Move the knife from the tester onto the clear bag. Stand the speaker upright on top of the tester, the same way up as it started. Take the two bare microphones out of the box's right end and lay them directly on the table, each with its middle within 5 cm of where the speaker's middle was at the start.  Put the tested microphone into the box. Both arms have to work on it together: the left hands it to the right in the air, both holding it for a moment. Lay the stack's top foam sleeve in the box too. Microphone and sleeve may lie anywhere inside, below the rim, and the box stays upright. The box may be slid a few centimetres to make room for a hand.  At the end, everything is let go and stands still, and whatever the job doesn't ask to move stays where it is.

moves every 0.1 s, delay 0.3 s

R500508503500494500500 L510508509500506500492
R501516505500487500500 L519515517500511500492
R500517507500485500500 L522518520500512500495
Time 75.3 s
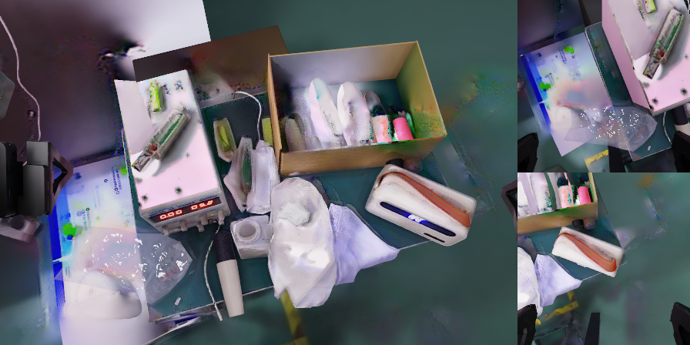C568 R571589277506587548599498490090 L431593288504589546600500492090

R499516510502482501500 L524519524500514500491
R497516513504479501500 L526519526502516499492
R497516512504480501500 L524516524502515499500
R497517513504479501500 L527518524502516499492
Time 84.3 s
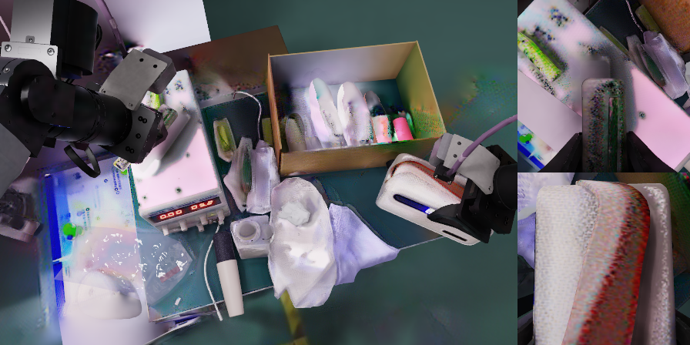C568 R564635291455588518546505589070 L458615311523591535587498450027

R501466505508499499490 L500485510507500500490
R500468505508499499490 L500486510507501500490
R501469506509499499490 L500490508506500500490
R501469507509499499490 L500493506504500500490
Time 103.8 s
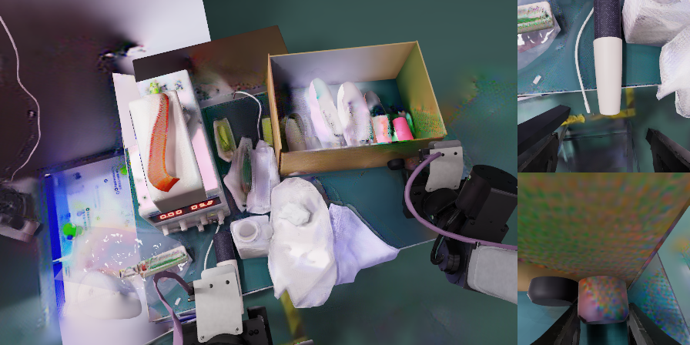C568 R567662312493561579600500509030 L483641249491591541598501520062

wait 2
R500496499
R500492498
R500475497
R500459496
R501441498
R501435500
R501437498
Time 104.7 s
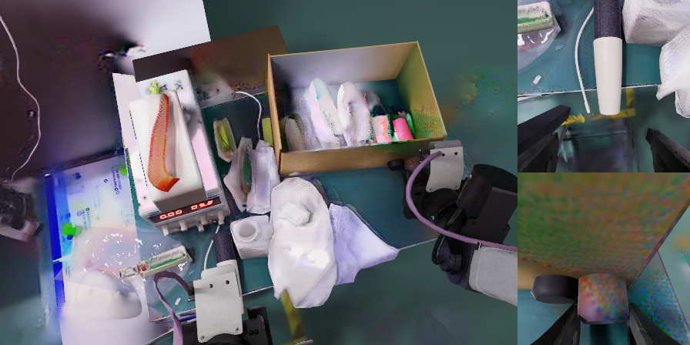C568 R566659311493562578600501509030 L483641249491591541598501520062

R500443495497500501490
R500458494496500501490
R499473494496500501490
R499492492495500501490
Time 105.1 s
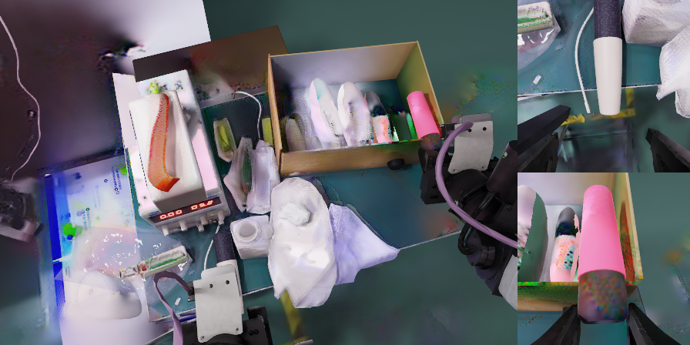C568 R567638313493558581600499509030 L483641249491591541598501520062

R499500493496500501490
R500497496
R501492500
R501490501
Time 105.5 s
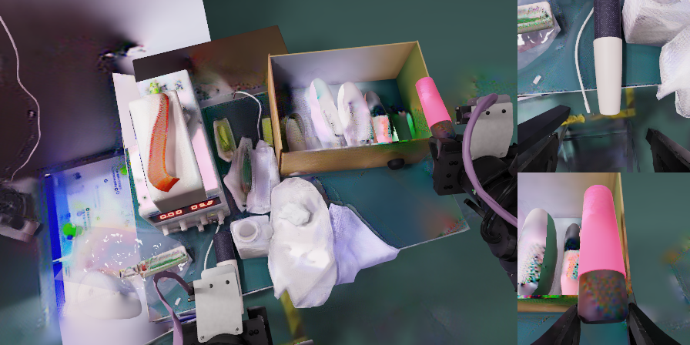C568 R567630312493561579600500509030 L483641248491591541598501520062

R501489502
R501489502503500500490
R501490502503500500490
R501493502
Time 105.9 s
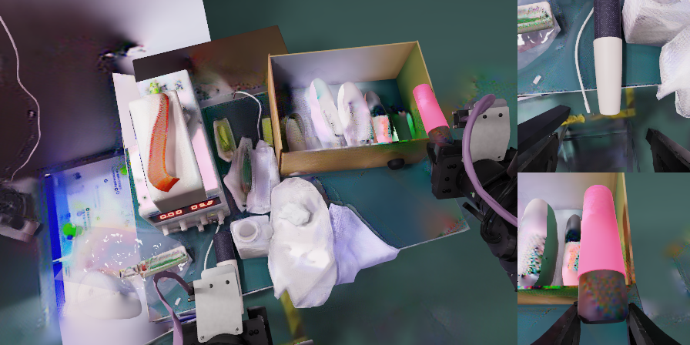C568 R566632311492563577600501509030 L483641248491591541598501520062

R500497501
hold
hold
hold
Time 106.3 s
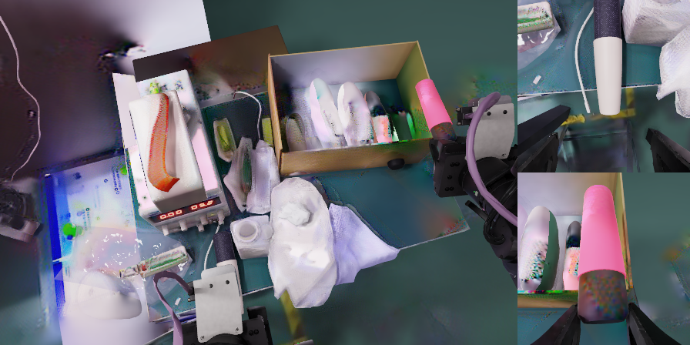C568 R567629311493561579600500509030 L483641248491591541598501520062

R499500486501507500490
R499500471500515500490
R501502470500515500490
R503508465498519500490
R507516461496524501490
R506521464495521501490
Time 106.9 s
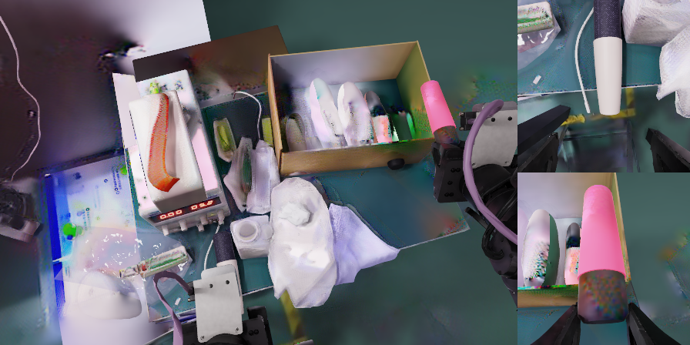C568 R566626308497559581600500503030 L483641248491591541598501520062

R508518460495523500490
R511517458495526500490
R510519463494522500490
R512523460494523500490
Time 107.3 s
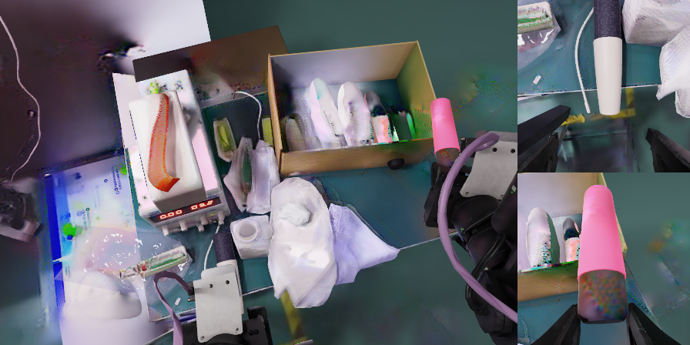C568 R564625298509557582599501488030 L483641248491591541598501520062

R514529458493525499490
R511541458493524499490
R512548463493523499490
R515555475494519498490
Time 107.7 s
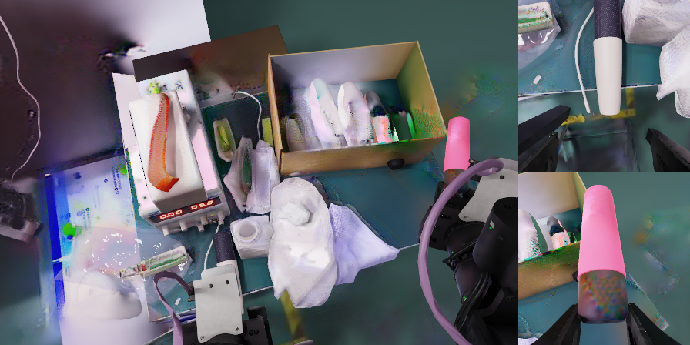C568 R564625289522556579596503471030 L483641248491591541598501520062

R514557485496514497490
R512553494499510497490
R509532499502507497490
R507522504505505498490
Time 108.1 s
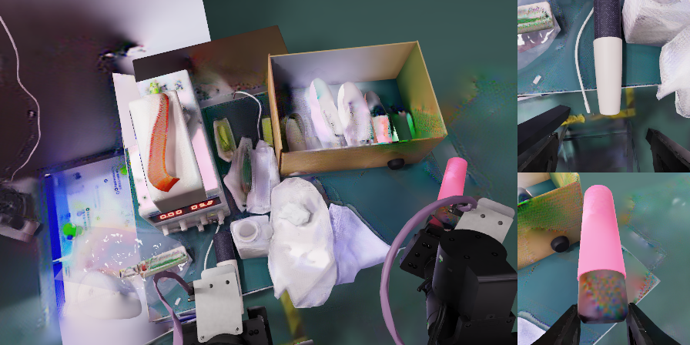C568 R563638280533562571590501457030 L483641248491591541598501520062

R506517506506505498490
R506524503504504497490
R506525498502504497490
R506518498503504497490
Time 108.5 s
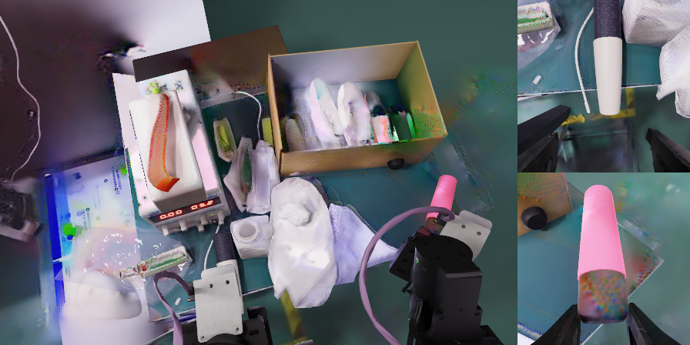C568 R564650280536563569589500454030 L483641248491591541598501520062

R506512499503504497490
R506511498503504497490
R507511495501504497490
R507513491500503497490
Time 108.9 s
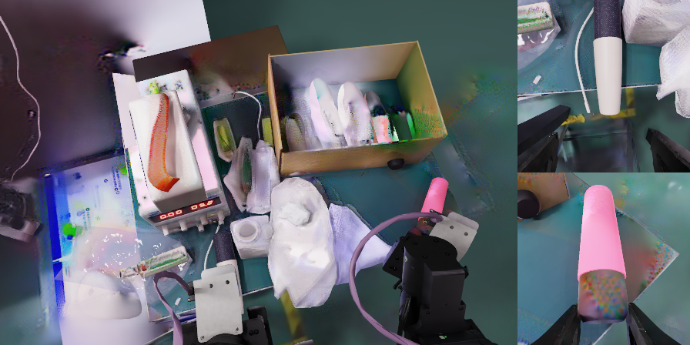C568 R564657281536563569588501453030 L483641248491591541598501520062

R507513490499503497490
R507516489499503497490
R507515489498503497490
R507511489498503497490
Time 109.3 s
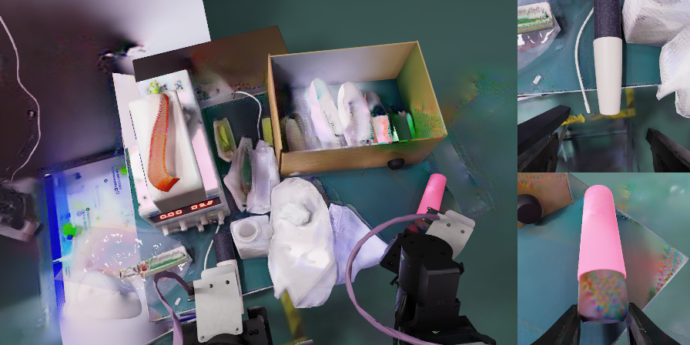C568 R564658283536560571588502453030 L483641248491591541598501520062

R507507490499503497490
R507507489498503497490
R507508488497503497490
R508510486496503497490
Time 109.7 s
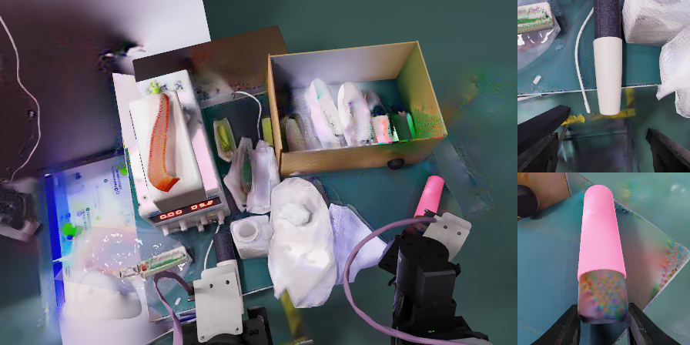C568 R564660283536560571588503453030 L483641248491591541598501520062

R507509488496503497490
R505506492498503497490
R503501497
R502500499
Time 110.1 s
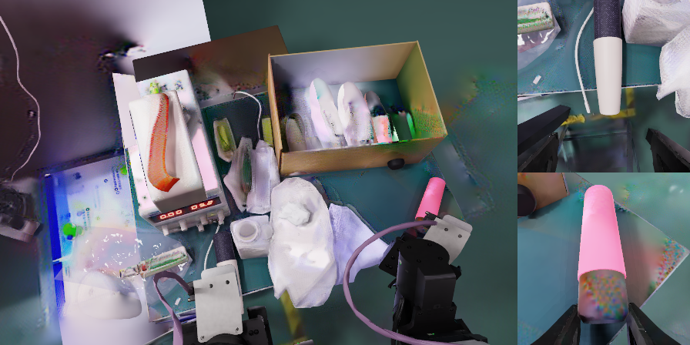C568 R565661282537560571588502452030 L483641248491591541598501520062

hold
hold
hold
hold
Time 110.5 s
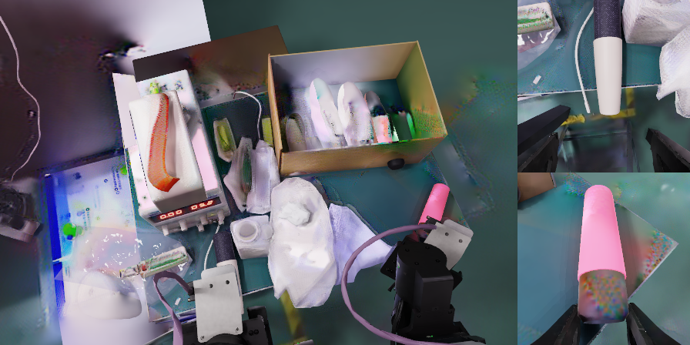C568 R566662280540560569587499450030 L483641248491591541598501520062

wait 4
R499501500 L501509504
R499502500 L501518507500499500500
R500502500499499500525 L502526509
R500501500500500500525 L503530512500498500500
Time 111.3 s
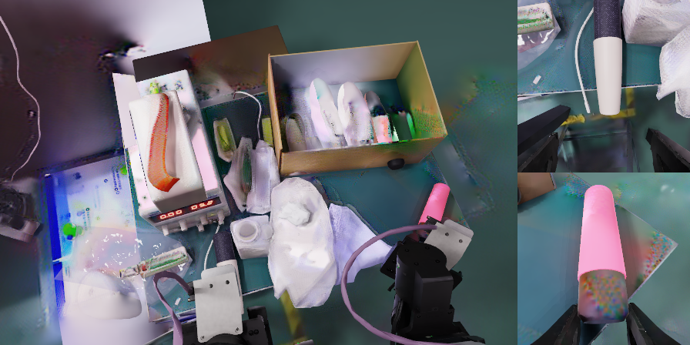C568 R566662280541560569587499450030 L483641249491591541598501519062

R500500501500500500522 L505529512
L505526512
R499499495 L505523512
R497497492 L504522512
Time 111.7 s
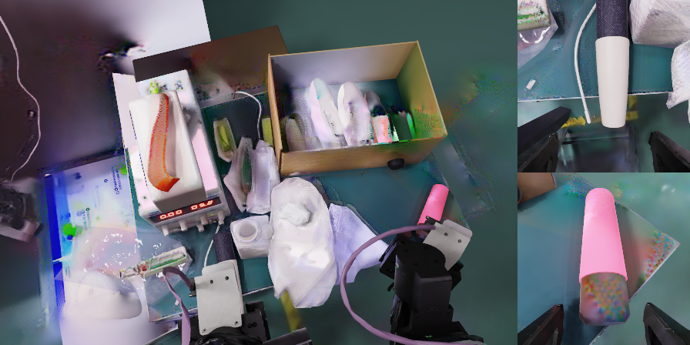C568 R566662280540560569587499450053 L482648251489591541598502521062

R494488487 L504520511
R493482482 L504518509
R496474484497500500500 L504515507500501499494
R500472487494499499500 L503514506500501500494
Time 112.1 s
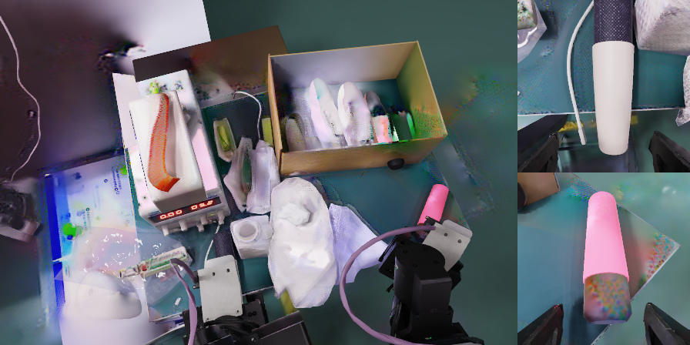C568 R565661280540559570587500451054 L482655254489590541598501522062

R503480490491499498500 L502511505
R500489504490492498500 L501512505
R497500515490486497500 L500512505
R494506527491479498500 L500511504
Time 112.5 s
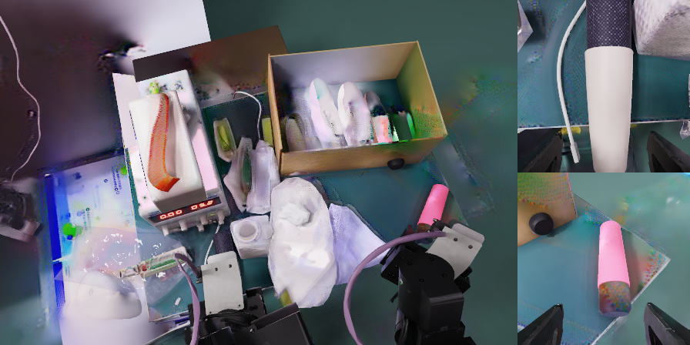C568 R563649279538555575588505452054 L482658256490590542598500521056

R488502539496473499500 L500508502
R484495549501469500494 L501505501
R481489554505467501494 L500505501
R480487554506467501494 L499505500
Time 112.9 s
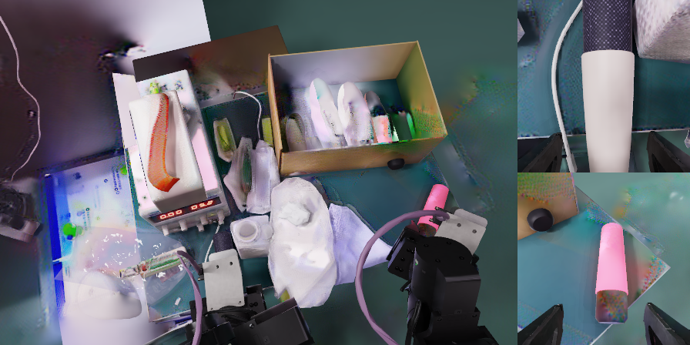C568 R564650282533562571591498459054 L482660257491590542598500521056

R481486549507469501500 L499505500
R483487540506473500500 L499504500
R485491532506479500500 L499503500
R487494526505484500500
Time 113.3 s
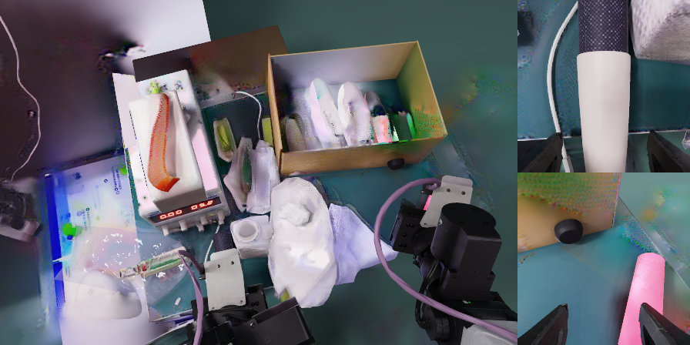C568 R563653295514565575598499482047 L483661257491590542598500521056

R490497522504488500500
R493496519504490500500
R495494518504492500500
R496493517504493501500
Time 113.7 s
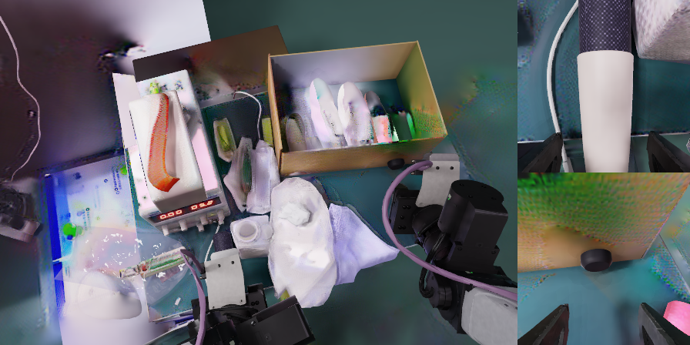C568 R560653303501563577600500498046 L482662257490590542598501521056

R496494517504493501500
R496495516503493501500
R496495514503494500500
R497494511503495500500
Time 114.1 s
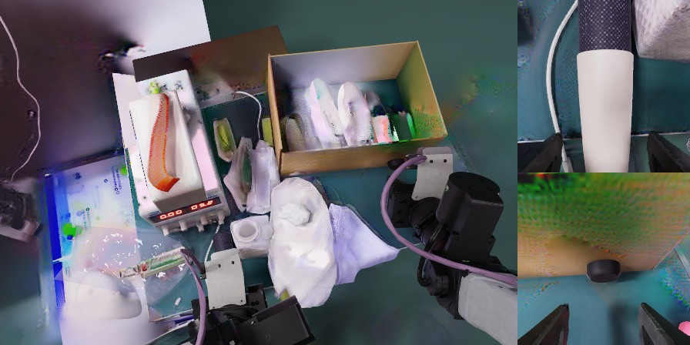C568 R559655306498563578600500503046 L482662257490590542598501521056

R497493509503495500500
R497493508503496501500
R498493508503496501500
R498493508503496501500
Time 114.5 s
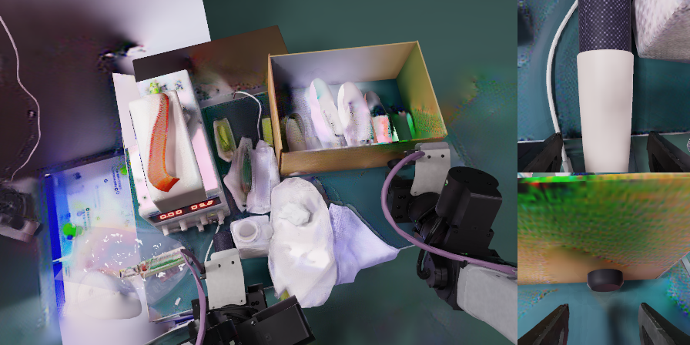C568 R559655308496563578600500505046 L482662257490590542598501521056

R498493507502496501500
R498493506502497500500
R498496503
hold
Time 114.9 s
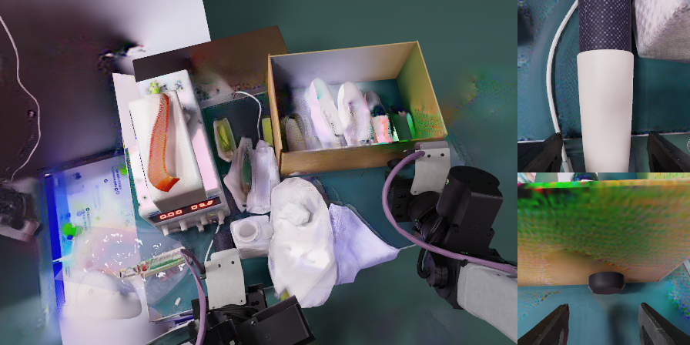C568 R558655309495562578600500507046 L482662257490590542598501521056

hold
hold
hold
hold
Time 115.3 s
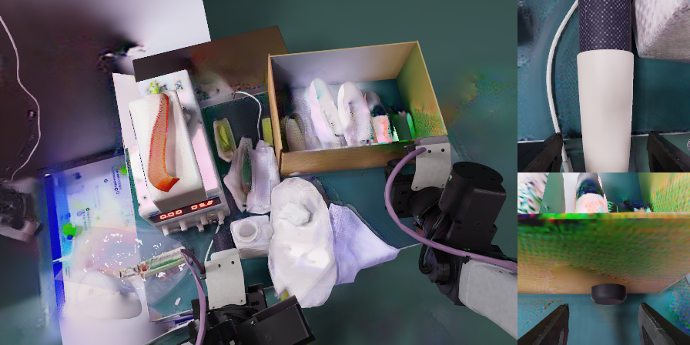C568 R558654310493561579600500509046 L482662257490590542598501521056

R502509505
R503517511
R503520514 L500500500500500500494
R502516513 L500500500500500500494
R501505511503500500500 L500500500500500500493
R501500511504500500500 L500500500500500500495
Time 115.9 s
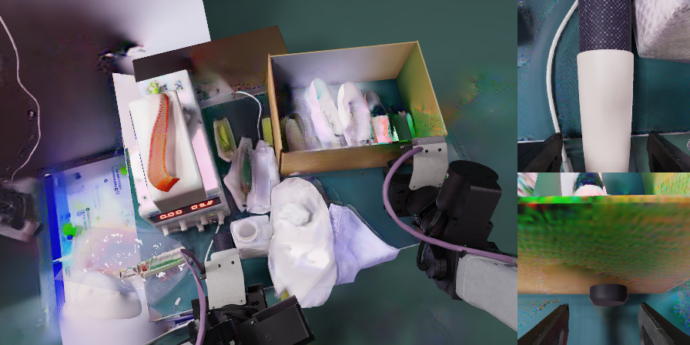C568 R558658311492562578600501509046 L482662257490590542598501521055

R500498509504500500500 L500500500500500500493
R500499506
R500500504502500500494 L500500500500500500494
R500500503501500500494
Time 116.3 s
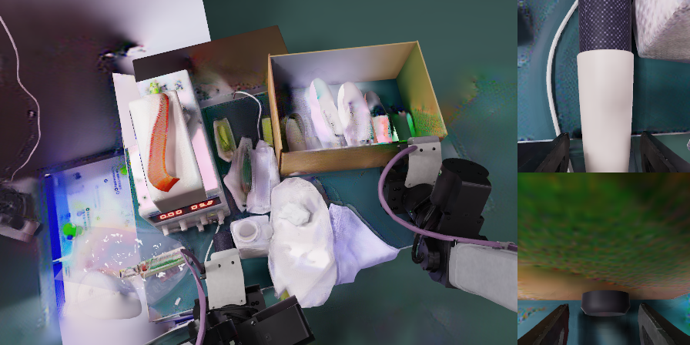C568 R558661314492562578600501509046 L482662257490590542598501521046

R500500502
hold
hold
hold
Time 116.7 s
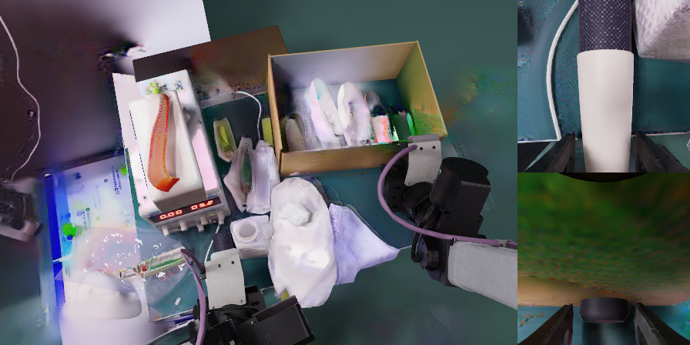C568 R559661315493561578600500509040 L482662257490590542598501521039

L500500500500500500461
L500500500500500500461
L499500500500500500471
L499499501500500500471
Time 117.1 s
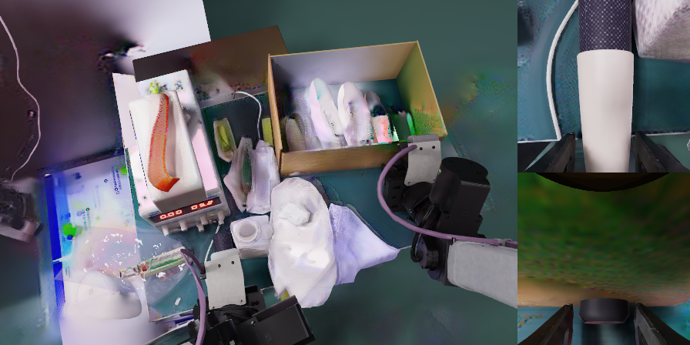C568 R559661315493562578600500509040 L482662257490590541598501521034

L499499501500500500471
R500499501501500500460
R500499501501500500460 L500499500
R499499501501500500471 L500499500
R499499501501500500471 L500499500
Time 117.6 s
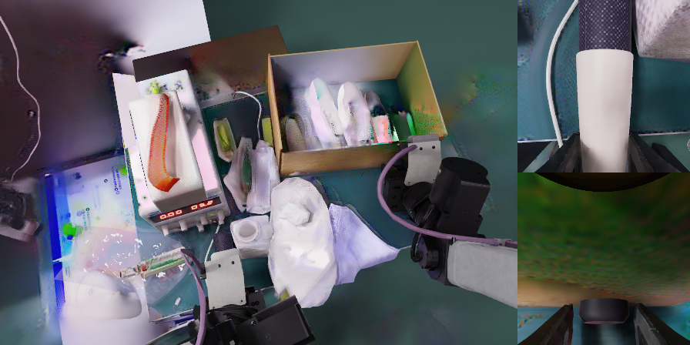C568 R559661315493561579600500509035 L482662257490591541598501521030

R499499501501500500471 L500499501
L499497499
L498494497
R500495498 L496487494
R501491496 L495480491
R501474493 L498466492
R501457491 L499456494
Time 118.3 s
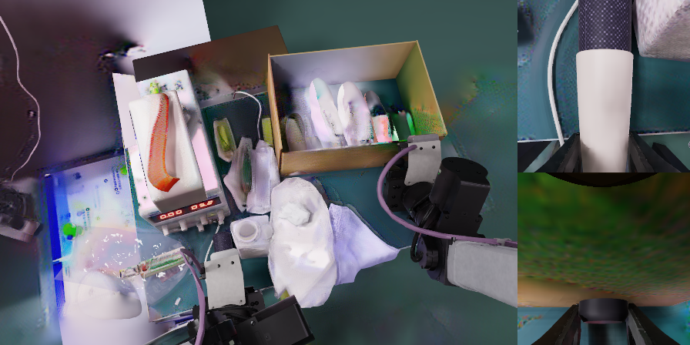C568 R559661315493561579600500509029 L482661257490591541598502521030

R500442491 L502447496
R500439491 L501445495
R501454491495500501490 L498462494
R501469490493500501490 L496479494
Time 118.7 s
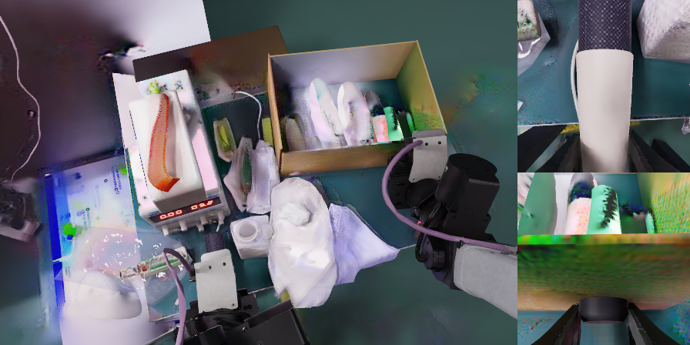C568 R559653315493559581600500509029 L480652256490591541598501521030

R500481489493500501490 L496492495
R500487489493500501490 L499494496
R500488489494500500490 L503494498
R501486491496500500490 L505494499
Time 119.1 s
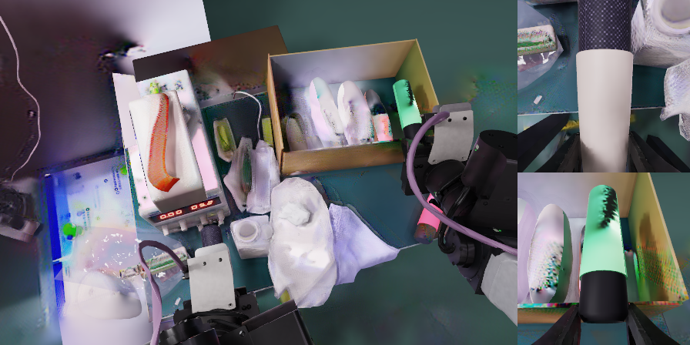C568 R559636316493557582600499509029 L480642255490591541598501521030

R501485493 L506494500
R501487494 L505494501
R501487494 L503496501
R501486494 L501498501
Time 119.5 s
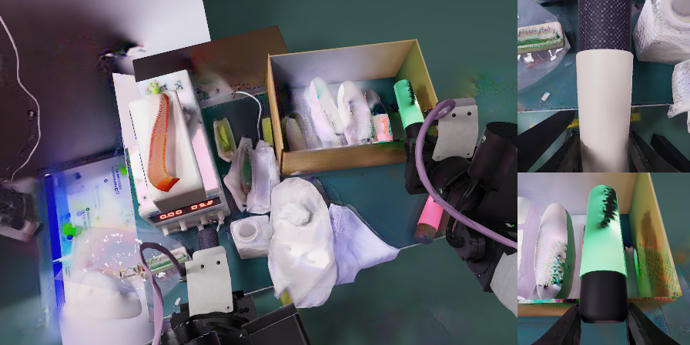C568 R559634314492560580600500509029 L480642254488591540598503521030

R501483495
R501483496
R501486496
R501490495
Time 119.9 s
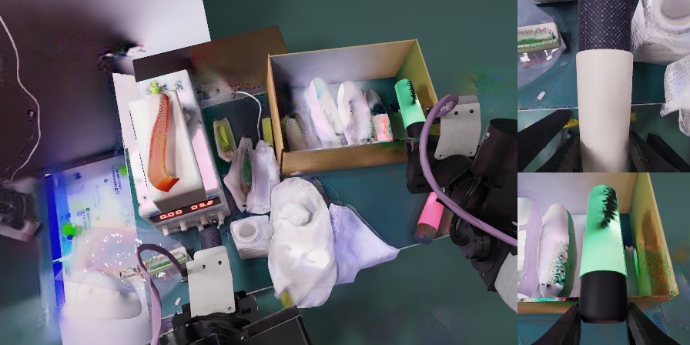C568 R558632314492561579600501509029 L481641254490591541598501522030

R501492494
R501491495
R501491495
R501491497
